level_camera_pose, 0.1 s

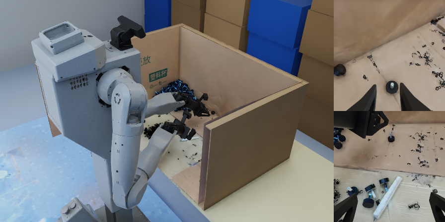R 120 1201 1574, 54 50 68, 74 11 -67, 89. L 250 1226 1765, 83 56 7, 8 1 -100, 29. Camera 1305, 0 56 83, 100 0 0
R530800643554550568574511433089 L562807691583556507508501400029

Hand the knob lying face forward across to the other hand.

R522806648548557566578506438089 L562807691583556507508501400030
